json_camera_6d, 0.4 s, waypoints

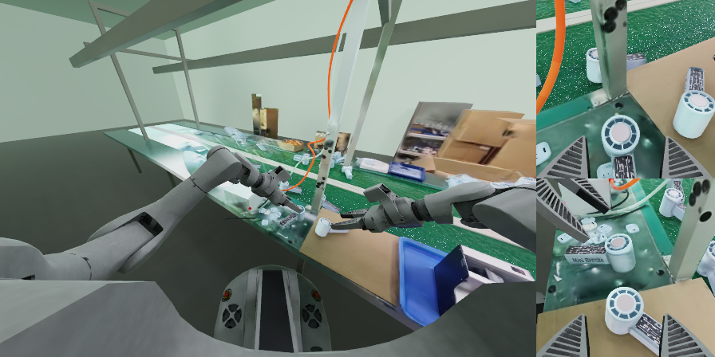R 282 168 592, -49 34 80, 74 -33 59, 74. L 116 119 678, 64 46 62, 43 46 -78, 75. Base. Camera 557, 1 -87 -50
{"right": {"position": [0.282, 0.168, 0.592], "rotation": [-0.471, -0.877, 0.091, 0.737, -0.335, 0.588], "gripper": 0.074}, "left": {"position": [0.116, 0.119, 0.678], "rotation": [0.640, -0.763, -0.093, 0.428, 0.455, -0.781], "gripper": 0.075}, "base": [0.000, 0.000, 0.000]}

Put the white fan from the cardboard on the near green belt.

{"right": {"position": [0.277, 0.173, 0.595], "rotation": [-0.472, -0.876, 0.095, 0.734, -0.331, 0.593], "gripper": 0.074}, "left": {"position": [0.116, 0.119, 0.678], "rotation": [0.640, -0.763, -0.092, 0.429, 0.454, -0.781], "gripper": 0.074}, "base": [0.002, -0.001, 0.001]}
